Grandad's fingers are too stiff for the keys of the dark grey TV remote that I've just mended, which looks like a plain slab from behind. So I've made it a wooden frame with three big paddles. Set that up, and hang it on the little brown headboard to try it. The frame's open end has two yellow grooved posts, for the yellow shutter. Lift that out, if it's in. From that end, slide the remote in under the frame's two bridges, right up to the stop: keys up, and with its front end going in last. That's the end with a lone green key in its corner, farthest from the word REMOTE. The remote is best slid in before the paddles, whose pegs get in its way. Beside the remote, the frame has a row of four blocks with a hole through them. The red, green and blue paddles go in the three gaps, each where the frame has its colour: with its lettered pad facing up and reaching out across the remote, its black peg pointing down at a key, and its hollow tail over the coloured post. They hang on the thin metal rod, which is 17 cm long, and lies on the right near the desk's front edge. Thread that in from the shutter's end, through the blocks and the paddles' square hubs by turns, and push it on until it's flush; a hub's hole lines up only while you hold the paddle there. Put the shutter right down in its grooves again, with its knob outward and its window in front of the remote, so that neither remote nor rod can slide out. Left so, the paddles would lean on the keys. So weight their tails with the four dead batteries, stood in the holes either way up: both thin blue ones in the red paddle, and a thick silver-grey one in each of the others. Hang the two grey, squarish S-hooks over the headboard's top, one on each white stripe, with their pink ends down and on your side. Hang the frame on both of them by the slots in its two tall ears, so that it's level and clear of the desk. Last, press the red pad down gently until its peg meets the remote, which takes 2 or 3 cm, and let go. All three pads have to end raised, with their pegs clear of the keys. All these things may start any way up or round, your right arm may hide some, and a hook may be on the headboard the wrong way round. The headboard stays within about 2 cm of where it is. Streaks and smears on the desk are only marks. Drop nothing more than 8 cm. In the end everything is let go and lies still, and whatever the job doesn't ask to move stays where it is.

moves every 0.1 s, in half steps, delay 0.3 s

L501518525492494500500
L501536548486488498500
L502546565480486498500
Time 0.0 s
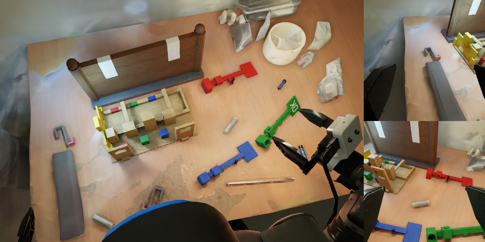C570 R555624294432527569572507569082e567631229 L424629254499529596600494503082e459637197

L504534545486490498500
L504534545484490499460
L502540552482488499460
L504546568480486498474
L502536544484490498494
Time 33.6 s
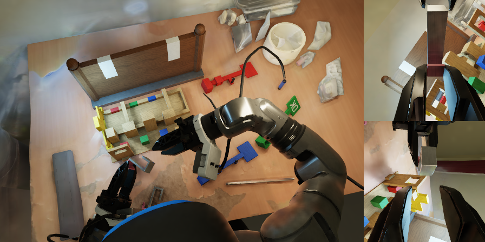C570 R493630281416548473450414504028e567616271 L476638276534481592560579494016e440622203

R521530521468524468507 L476474524486472463490
R524532519469524468500 L482478532483472464490
R527532516469522468500 L489480540483472464490
R531532515470522467500 L489480545483472464490
R534532514471522465500 L490482549483474464490
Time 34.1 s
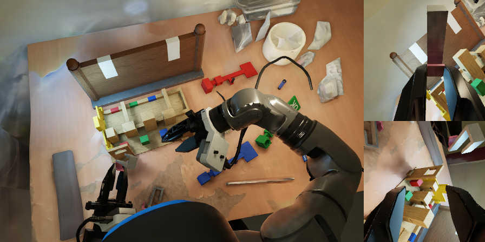C570 R498634284422557473438426526040e570612272 L472633276514483598579561499016e441621200

R536532512471524465500 L490484551481474465490
R538530511472524465500 L487484561481474465490
R541528510472524467500 L483486566480472467490
R540526507475520470500 L475492572480476474490
R536522504479518473500 L470498575483480481490
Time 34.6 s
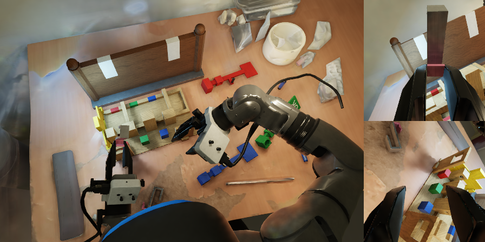C570 R503640285432567470429451550040e571610272 L473628288494494600594534508016e446630208

R536520504480518474500 L465502578484480483490
R536518504480518476500 L465504579486482484490
R537518502480516476500 L465506579488482484490
R537516502482516476500 L464508575489484487490
R532512505487514480500 L471508556491488489490
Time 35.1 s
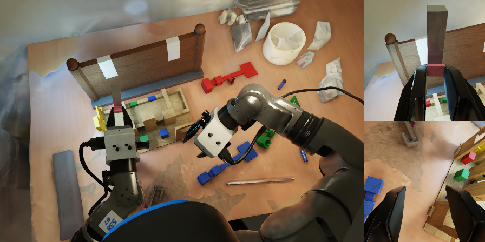C570 R510645285441573465430476567040e573607272 L471624306481507598597514518016e455635227

R527510506490512485500 L471514544493488490490
R524510503492510485500 L473518536495488488490
R524510505492510485500 L476518535495488488490
R523508507494510486500 L477512529496490491490
R521506506493508488500 L481508524498492493490
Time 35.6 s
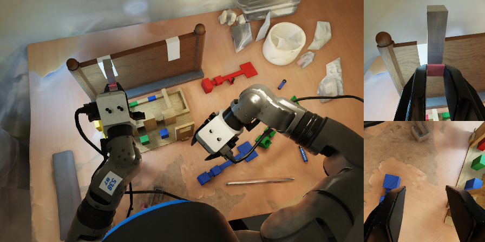C570 R514647284446575461433490574040e573606272 L467627318475516596597507524016e459632237

R519504507494506490500 L484504520500492494490
R519504507496506491500 L487502517499494496490
R516502509498506491500e503482503 L486500513499494496490
R516502509498506491500e503480503 L487498511501494498490
R514502508498506493500 L490496512501494498490
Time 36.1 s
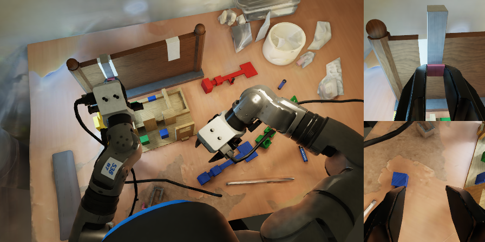C570 R516648283449576459435497576040e574605272 L465630323472520594596502528016e462631240

R513504506497506495500 L490496514501494498490
R514502510500506494500 L488496511
R514502510500504494500 L490494507
R514502510502504494500 L492490506
R511500512502504494500 L493488504
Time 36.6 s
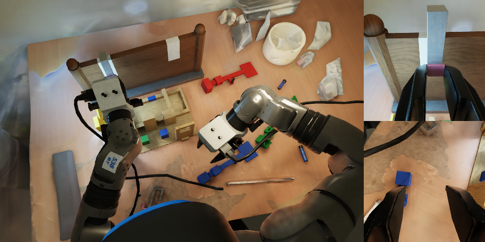C570 R517648283450576458436500577040e574604272 L464632325471522593596500530016e462631242

R510500509501504496500 L493488504
R510500509501504496500 L493488502
R510500509 L491488502
R512500510502504494500 L491488502
R510500509502504494500 L493488502
R512500510502504494500 L493490502
R511500512 L493490502
R509500511 L493488502
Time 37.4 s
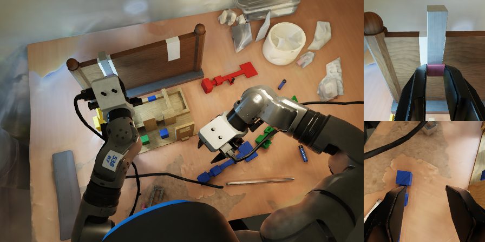C570 R517648283450576458437501578040e574603272 L464632325471522593595500530016e463630242

R509500511 L493490502
R509500511 L493490502
R510500509 L493490502
R510500509 L493490502
R510500509 L493490502
R511500512 L493490502
R511500512 L495494503
R508500509
R508500509
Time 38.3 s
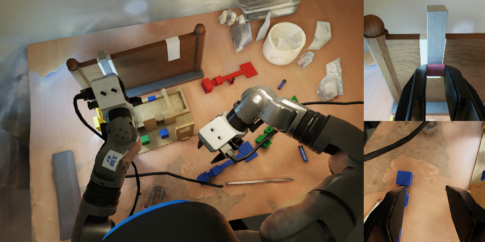C570 R517648283450576458437501578040e574603272 L463631326470521593595500530016e463630242

R508500509
R508500509
R508500509
R508500509
R508500509
R508500509
R505500505
R505500505
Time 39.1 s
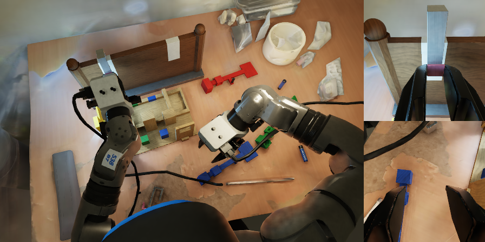C570 R517648283450576459438502578040e574603272 L463631326470521593595500531016e463630243

R505500505
R505500505
R505500505
R505500505
R505500505
R505500505
R503500503
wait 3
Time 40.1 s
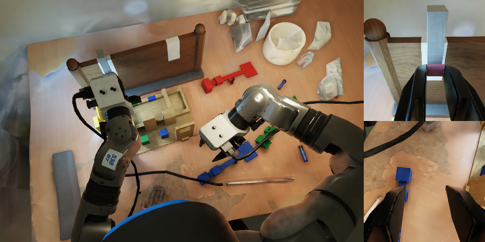C570 R518648284451577459438502579040e574603272 L463631326470521593595500531016e463630243

hold
L498500508492502498490
L495500517485502496490
L495506517487502494490
L497514512491502495490
L498514508
L499506510
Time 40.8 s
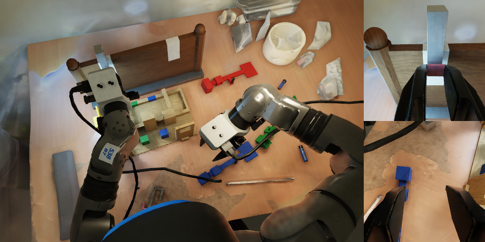C570 R518648284451577460438502579040e574603272 L462629328470525592595502531016e463628245

L500504506
L501504502
L502508501
L502510501
L502514501
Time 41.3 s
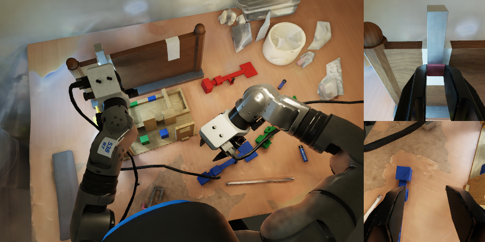C570 R518648284451577460438502579040e574603272 L461631329470527591595501531016e463627246

L502518499500500500490
L502524499501500502490
L502528499503502503490
L502534499503502503490
L503536497503502503490
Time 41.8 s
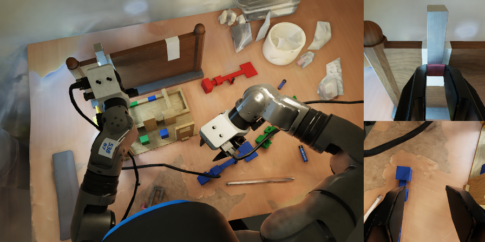C570 R518648284451577460438502579040e574603272 L461631330470525592595500531016e463627246

L501520498505500504490
L504510501507500504490
L504516501505500504490
L504514499
L502512499504502501490
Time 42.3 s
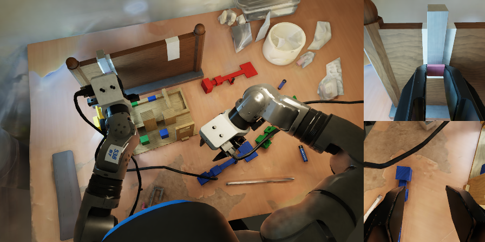C570 R518648284451577460438502579040e574603272 L461637330469521593595501531016e464630244

L504512499504502501490
L504510499
L504506499
L504504499
L504504499
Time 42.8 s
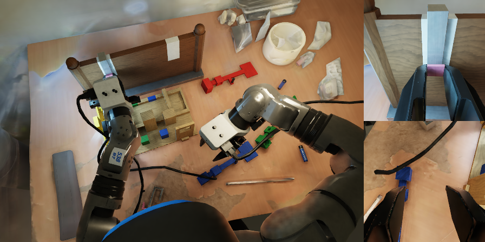C570 R518648284451577460438502579040e574603272 L461639330469518593595501532016e465630243

L504504499
L504504499
L504504499
L504502499
L504502499
L504502499
L504502499
L504502499
L504502499
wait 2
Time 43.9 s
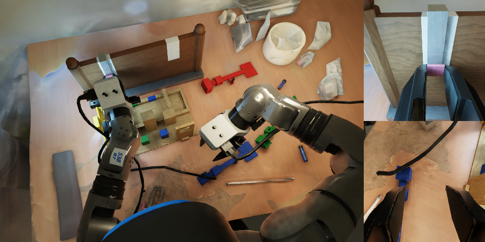C570 R518648284451577460438502579040e574603272 L461639330469518593595501531016e465630243

hold
L501502498502500501514
L501502498500500500513
L500502500500500500510
hold
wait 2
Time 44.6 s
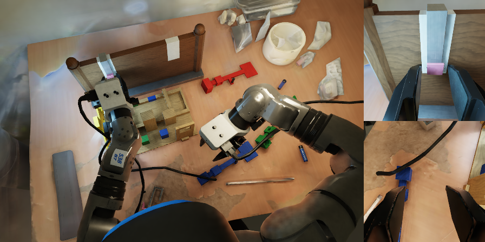C570 R518648284451577460438502579040e574603272 L461639330469517594595501531028e465631242

L504498485
L509494469
L522484446504508501500
L527478435507512504500
L524478451508512502500
L530472452513520504507
L530472444517528505507
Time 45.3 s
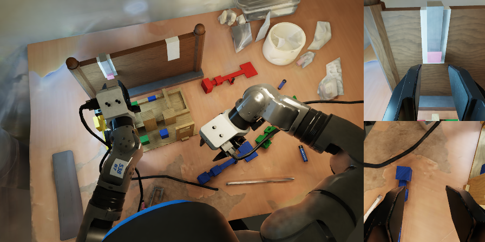C570 R518648284451577460438502579040e574603272 L464639322472516595596502528028e463634236

L536466433523536507500
L542456433527538508500
R494500471502488501500 L535460437527534508500
R485498442502476499500 L529464444523532507500
R483498435504474499500 L519472455519526505500
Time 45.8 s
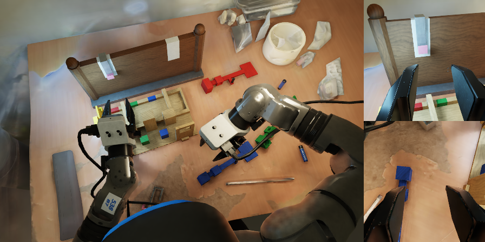C570 R518648284451577460438502579040e574603272 L470633309491503600600505508034e456636223

R478504431503472497500 L513476454519526505500
R473506428505468497500 L509480446521528506500
R477506443502474499500 L502482457517522505500
R468518458503472497500 L494478455519522505500
R452528470503466497500 L486482448521526506500
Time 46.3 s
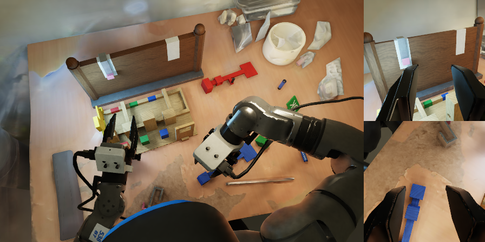C570 R515648273458578454426501567040e573603272 L475628299512489599599509489034e450634213

R440540485505464495500 L477490443521528508500
R445550505505468491500 L471490448521528506500
R455548512504474493500 L470492458518520503500
R455548518504476493500 L463496460516518502500
R450548523504474495500e415504520 L460498459515520504500
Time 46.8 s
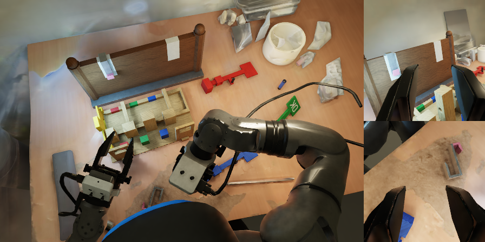C570 R502653265472580447411499545040e560611279 L475625287538476589592520466034e446629204

R447544525505474495500e410498518 L455500462513518504500
R475532516504484495500 L451500459516518502500
R493516504499494498500 L451500459516518502500
L450504463513516504500
R497498497 L461504476506508502500
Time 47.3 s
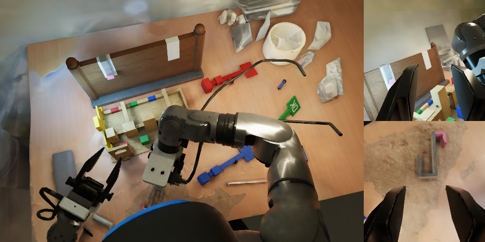C570 R491662270484582446404501529040e544614283 L470625278555467576583528452034e444626203

R495498495e493482509 L466504482504504501500
R495498495e493480510 L470504481504504501500
R496498493 L468502482506504502500
R496498493 L471502485504502499500
R495496496 L474502488502500499500
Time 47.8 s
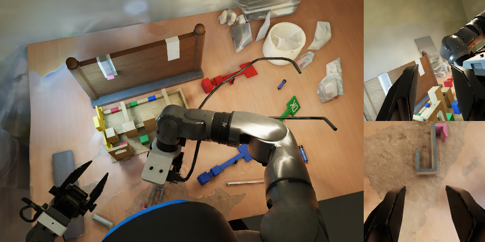C570 R492663271485583446404501529040e542614283 L465625272565463566576534445034e443626205

R495496496 L476502491502500501500
R495496496 L475500493502500501500
R495496496 L475500493502498499500
R495496496e494486507 L475500493502498499500
R495496496e493484509 L476500495
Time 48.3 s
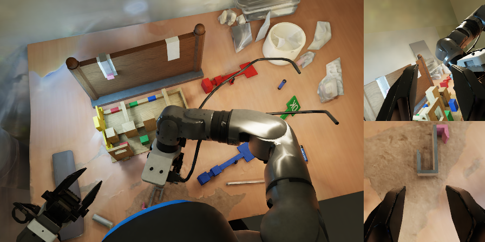C570 R492663270485583446404502529040e542612284 L462625268570461560571538441034e443627206

R497498495 L480498498
R497500495 L484500499
R497498497 L485500500
R496498499 L485500500
R496498499 L485500500
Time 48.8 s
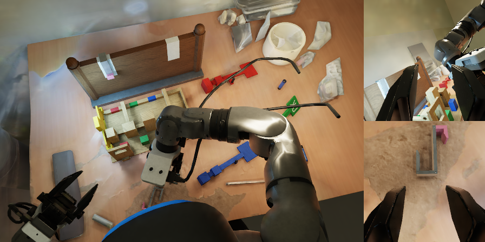C570 R492663270485583446404502529040e542610285 L461625267571460558570540441034e443627207

R496498499 L485500502
R496498499 L485500502
R496496499 L485500500
R496498499 L485500500
L485500500
L485500500
L485500500
L487500501
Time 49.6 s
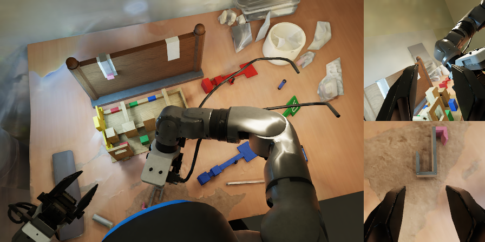C570 R492663270485582445404501528040e541610285 L461625267571460558570540441034e443627207

L491500502
L494500500
hold
hold
hold
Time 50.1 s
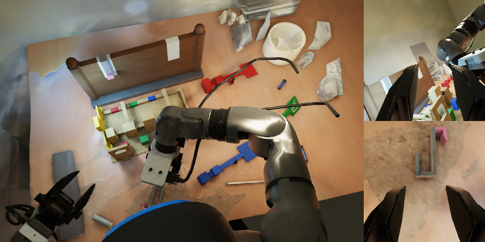C570 R491662270485582445404501528040e541610285 L460625267570460559572539442034e443627206

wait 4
R498508491502500501500
R496514486504500499500
R495518482
R499514487
R501514490
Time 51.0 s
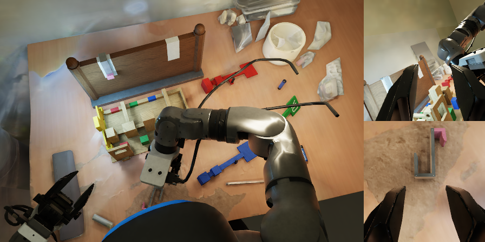C570 R491663269484583446404500528040e541610285 L459625267569460560572539442034e443627206

R502514492
R502516492
R504512495
R503512497
R503512497
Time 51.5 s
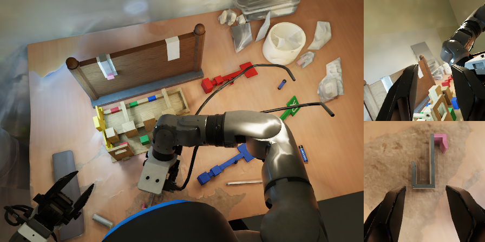C570 R490665266485583447404500527040e540612284 L459625267569460560572539442034e443627206

R502514494
R502514494
R503512497
R504508499
R504506499502500499460
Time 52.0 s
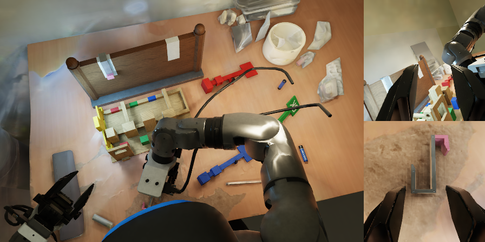C570 R489667265485583447404500527040e540613284 L459625267569460560572539442034e443627206

R504504499502500499460
R504504499502500499474
R504504499501500498477
R504504501501500498477
R504504501501500498477
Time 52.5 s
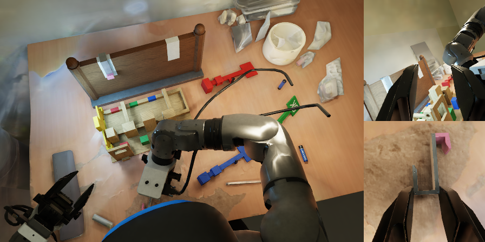C570 R489667265485584447404500528023e539613283 L459625267569460560572539442034e443627206

R504504501
R504504501
R504504501
R504504501
R504504499
R502502499
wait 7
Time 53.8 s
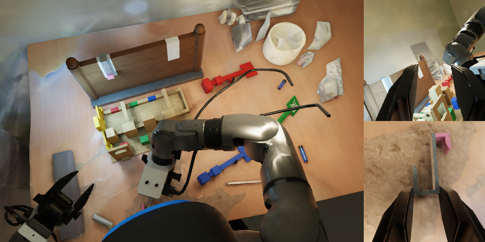C570 R489667265485584447404500528023e540613284 L459625267569460560572539442034e443627206

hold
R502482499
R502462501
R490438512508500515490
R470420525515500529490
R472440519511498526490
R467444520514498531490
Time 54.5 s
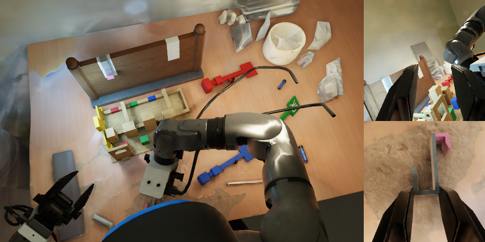C570 R491664266486585449404501528023e542611284 L459625267569460560572539442034e443627206

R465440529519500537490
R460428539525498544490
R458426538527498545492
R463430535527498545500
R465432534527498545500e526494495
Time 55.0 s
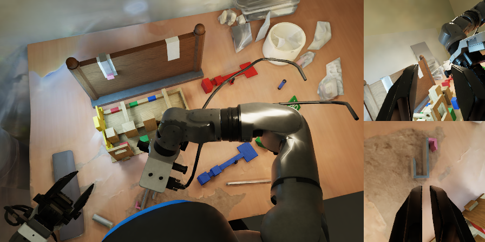C570 R487654271469585457406480529004e547606286 L459625267569460560572539442034e443627206

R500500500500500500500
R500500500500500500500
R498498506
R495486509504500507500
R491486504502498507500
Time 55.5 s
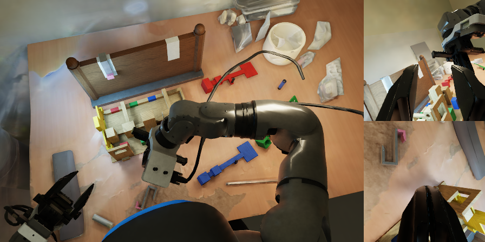C570 R483646276453582467412460525000e551605285 L459625267569460560572539442034e443627206

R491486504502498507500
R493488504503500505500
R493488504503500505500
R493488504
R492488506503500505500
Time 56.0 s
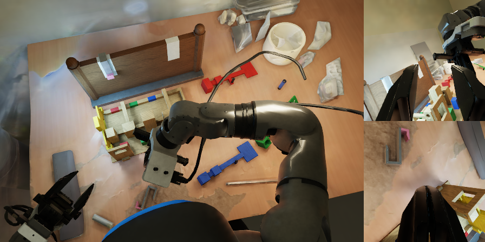C570 R484647276454583467412461525000e551605285 L459625267569460560572539442034e443627206

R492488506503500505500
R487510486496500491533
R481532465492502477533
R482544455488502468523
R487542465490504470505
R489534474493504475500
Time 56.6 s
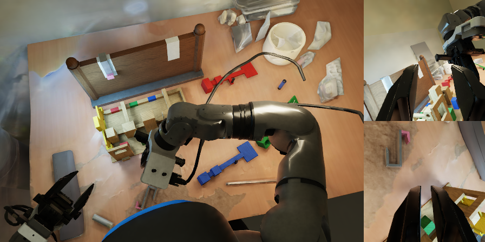C570 R482649272459584465409466526028e548606285 L459625267569460560572539442034e443627206

R493518488496504486500
R493512490497502489500
R491510489496500491500
R489510487497500489500
R492508491498502491500
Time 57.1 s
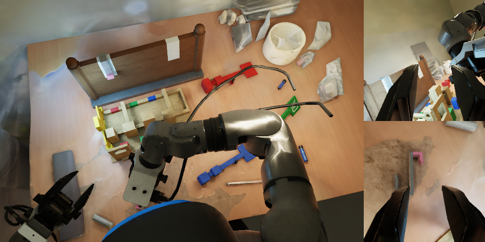C570 R481657265474588460406485529032e538610285 L459625267569460560572539442034e443627206

R491506493498502493500
R491504495
R491502495499500498500
R493500496499498498500
R491500495499498496500
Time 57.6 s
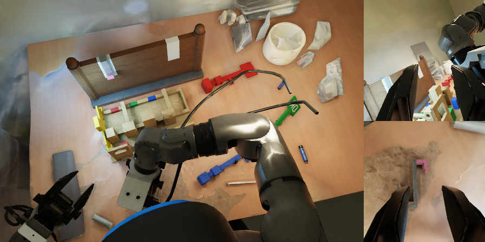C570 R480660262480588458405493530032e535611284 L459625267569460560572539442034e443627206

R491500495
R492496498
R493494502
R493492502
R493492502
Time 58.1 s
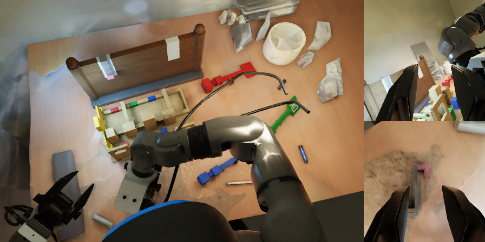C570 R480662261483588456405497530032e532612283 L459625267569460560572539442034e443627206

R491492502
R491492502
R493492502
R493492502
R493492502
R492492500
R494492500
R493492502
R491492502
R491492502
R491492502
R492492500
R492492500
R492492500
R492492500
R492492500
R494492500
R496494501
R498496501
R498496501
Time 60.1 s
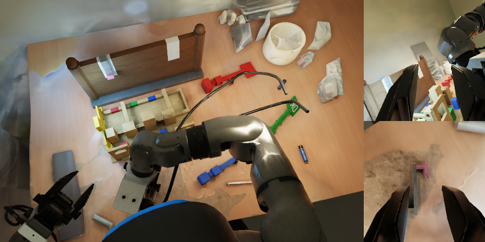C570 R479662261483589457405497530032e532612283 L459625267569460560572539442034e443627206

R498496501
R498498501
R498496501
R498498501
R498498501
R498496501
R498496501
R498498501
R498498501
R498498501
hold
R498508493499500498500
R498516487
R501522484499500496500
R503520490
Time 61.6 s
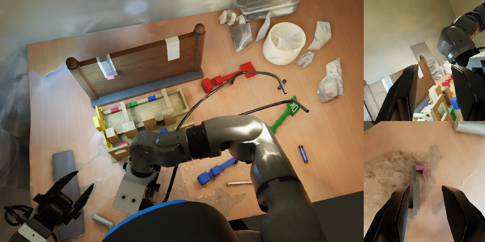C570 R479661261483588456404496529032e532612283 L459625267569460560572539442034e443627206

R500518494
R499518496501500496500
R499518496
R502514499
R502512499
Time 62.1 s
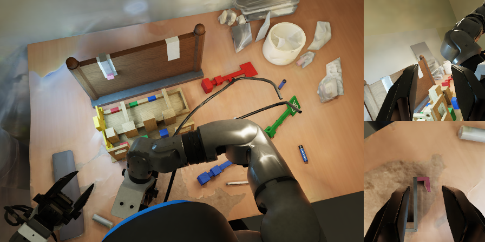C570 R478664257485588455404498529032e530613282 L459625267569460560572539442034e443627206

R501512496
R501514496
R499514496
R501510498
R502508501
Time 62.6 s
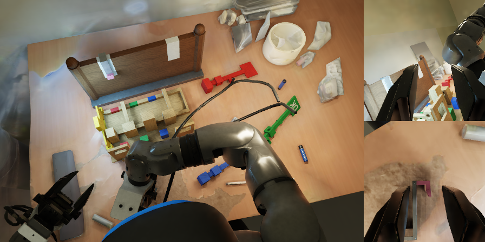C570 R478666256486588455404499529032e529614281 L459625267569460560572539442034e443627206

R502504499
R502504499
R502504499
R502504499
R502504499
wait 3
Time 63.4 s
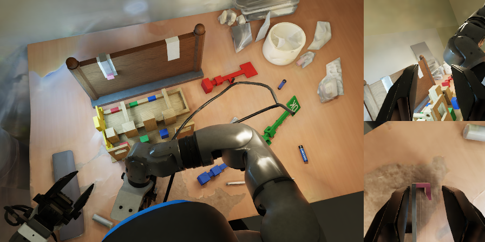C570 R478667256486588455404499529032e529615281 L459625267569460560572539442034e443627206

hold
R502502499
R505504497
R502504499
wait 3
R501500502500500500467
